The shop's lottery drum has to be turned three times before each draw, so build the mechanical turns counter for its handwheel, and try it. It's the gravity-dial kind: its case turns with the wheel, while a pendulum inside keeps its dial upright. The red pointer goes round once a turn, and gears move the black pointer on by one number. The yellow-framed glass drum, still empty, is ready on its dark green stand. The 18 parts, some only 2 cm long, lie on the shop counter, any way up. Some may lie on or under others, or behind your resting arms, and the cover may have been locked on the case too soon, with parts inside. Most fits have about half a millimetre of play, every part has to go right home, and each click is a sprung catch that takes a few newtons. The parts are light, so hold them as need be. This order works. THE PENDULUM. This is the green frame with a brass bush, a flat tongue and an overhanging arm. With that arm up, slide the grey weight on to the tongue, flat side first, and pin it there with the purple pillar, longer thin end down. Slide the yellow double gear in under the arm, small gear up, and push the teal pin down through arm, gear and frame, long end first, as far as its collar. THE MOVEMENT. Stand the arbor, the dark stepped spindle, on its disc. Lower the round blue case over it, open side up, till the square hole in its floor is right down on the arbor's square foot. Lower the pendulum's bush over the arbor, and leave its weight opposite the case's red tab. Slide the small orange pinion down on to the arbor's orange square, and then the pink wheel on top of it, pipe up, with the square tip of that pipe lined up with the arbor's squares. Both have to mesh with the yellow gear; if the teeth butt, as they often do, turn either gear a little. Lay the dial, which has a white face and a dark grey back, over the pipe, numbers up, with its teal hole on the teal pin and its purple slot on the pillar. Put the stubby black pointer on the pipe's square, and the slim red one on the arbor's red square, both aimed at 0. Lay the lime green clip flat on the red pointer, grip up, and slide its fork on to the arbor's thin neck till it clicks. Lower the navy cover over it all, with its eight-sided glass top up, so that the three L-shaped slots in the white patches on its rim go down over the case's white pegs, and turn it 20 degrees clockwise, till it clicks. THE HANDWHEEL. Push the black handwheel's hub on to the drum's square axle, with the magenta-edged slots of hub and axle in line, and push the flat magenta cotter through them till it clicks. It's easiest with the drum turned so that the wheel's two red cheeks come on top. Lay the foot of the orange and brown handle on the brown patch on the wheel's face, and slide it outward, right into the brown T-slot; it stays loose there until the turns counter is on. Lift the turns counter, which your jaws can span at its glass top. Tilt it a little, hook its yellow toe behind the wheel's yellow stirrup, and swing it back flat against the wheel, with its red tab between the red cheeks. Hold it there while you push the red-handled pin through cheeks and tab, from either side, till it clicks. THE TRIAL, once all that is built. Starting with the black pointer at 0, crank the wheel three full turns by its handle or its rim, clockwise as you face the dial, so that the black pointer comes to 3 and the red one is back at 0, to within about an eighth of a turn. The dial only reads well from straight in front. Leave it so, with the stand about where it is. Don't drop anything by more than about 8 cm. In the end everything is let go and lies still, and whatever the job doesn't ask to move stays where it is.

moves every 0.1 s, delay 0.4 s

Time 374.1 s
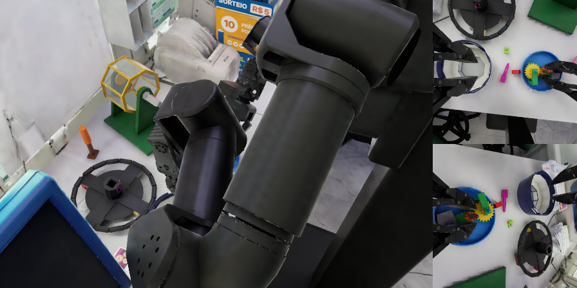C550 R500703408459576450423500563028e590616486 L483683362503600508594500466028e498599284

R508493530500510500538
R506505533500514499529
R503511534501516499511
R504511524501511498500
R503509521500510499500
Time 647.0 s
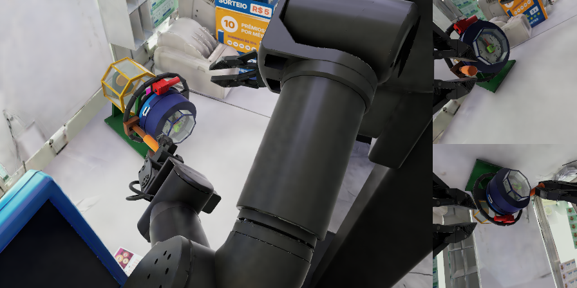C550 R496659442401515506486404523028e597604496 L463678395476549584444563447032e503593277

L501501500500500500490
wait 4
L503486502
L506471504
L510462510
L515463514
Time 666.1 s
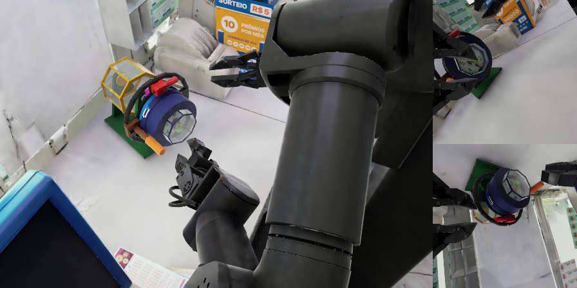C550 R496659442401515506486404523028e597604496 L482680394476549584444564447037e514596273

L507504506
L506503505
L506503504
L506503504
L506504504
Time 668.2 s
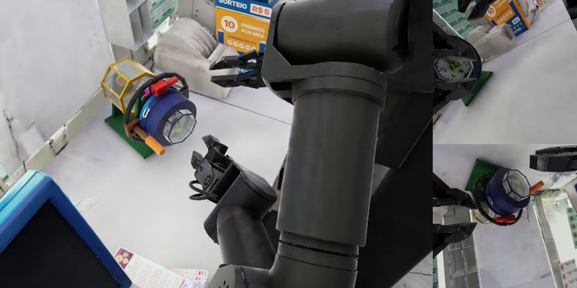C550 R496659442401515506486404523028e597604496 L491685400476549584445564447037e520603277

done
